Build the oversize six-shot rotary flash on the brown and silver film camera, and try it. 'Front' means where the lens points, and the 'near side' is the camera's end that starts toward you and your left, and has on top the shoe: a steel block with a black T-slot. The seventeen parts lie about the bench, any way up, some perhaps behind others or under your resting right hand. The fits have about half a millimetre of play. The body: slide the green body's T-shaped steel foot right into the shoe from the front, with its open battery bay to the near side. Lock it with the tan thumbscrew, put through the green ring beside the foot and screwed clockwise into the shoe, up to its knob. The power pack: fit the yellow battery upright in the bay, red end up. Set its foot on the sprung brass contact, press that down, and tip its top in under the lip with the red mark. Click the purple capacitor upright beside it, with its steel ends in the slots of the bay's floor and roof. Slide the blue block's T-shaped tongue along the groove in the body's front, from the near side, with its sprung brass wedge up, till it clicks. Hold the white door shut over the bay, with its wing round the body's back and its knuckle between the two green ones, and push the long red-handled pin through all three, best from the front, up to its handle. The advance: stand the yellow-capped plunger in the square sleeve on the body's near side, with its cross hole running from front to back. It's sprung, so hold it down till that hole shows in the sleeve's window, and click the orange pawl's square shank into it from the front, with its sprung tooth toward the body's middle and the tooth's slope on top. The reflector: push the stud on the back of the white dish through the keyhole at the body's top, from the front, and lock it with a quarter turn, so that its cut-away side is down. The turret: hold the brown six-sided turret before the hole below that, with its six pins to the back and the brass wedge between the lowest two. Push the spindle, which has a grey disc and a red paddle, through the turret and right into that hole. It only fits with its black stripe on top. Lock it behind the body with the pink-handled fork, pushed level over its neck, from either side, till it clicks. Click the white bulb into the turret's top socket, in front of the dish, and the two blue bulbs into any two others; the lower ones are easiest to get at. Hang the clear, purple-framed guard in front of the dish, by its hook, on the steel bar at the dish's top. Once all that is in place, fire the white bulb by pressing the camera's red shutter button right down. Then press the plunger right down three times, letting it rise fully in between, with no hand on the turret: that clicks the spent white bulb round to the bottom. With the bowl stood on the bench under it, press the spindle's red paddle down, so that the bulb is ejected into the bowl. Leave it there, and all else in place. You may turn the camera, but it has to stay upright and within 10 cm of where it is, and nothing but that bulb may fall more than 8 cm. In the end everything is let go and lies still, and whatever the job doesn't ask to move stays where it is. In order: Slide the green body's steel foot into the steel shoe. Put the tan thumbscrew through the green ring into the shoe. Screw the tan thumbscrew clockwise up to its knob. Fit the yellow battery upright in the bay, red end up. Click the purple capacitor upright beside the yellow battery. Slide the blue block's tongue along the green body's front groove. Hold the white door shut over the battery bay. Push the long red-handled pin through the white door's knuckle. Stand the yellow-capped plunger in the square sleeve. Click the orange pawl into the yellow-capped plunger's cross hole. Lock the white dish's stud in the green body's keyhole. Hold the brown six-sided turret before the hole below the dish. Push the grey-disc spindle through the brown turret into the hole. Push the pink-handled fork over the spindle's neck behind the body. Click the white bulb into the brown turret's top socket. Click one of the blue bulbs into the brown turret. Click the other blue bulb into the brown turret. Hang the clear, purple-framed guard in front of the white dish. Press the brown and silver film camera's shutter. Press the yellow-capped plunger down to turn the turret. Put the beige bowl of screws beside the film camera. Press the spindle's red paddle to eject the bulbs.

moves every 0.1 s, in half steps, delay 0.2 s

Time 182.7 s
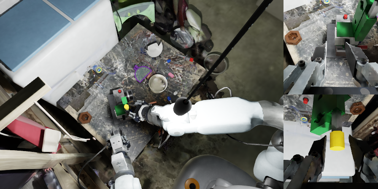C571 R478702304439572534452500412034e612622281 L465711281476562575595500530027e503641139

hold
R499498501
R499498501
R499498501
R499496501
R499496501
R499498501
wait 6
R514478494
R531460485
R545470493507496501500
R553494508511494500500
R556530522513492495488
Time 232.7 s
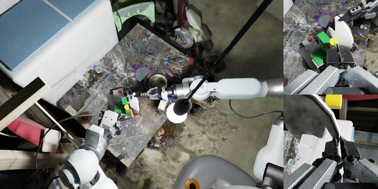C571 R486698316402519496481402495005e648662313 L474683295528567569593500463000e505644170

R491502495
R497502497
R500502497
R500502497
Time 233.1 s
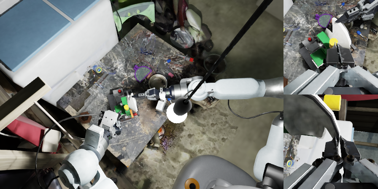C571 R484698316402519496481402495005e645661313 L474683295528567569593500463000e505644170

R500502497
R500502497
R500502497
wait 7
R496502507484500496496
R493502516470500491496
R492504520464498488496
R492506520464498488496
R492508520464500488496
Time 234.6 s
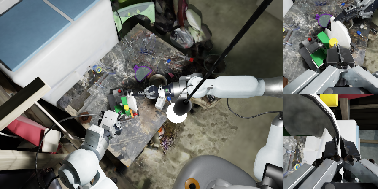C571 R483698319403523493476404513005e644661314 L474683295528567569593500463000e505644170

R494508519464500488496
R492510517464500488496
R492512517464500488496
R492514517466500490496
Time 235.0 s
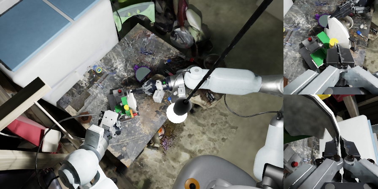C571 R482699323405529486468413538005e640661314 L474683295528567569593500463000e505644170

R493514516466498490496
R493516516464500488496
R493516516464500488496
R493518513464500488496
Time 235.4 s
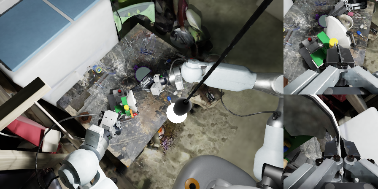C571 R481702326408531478462429559005e635662315 L474683295528567569593500463000e505644170

R495518511464500488496
R495520511464500488496
R495520509464500488496
R495522509464500488496
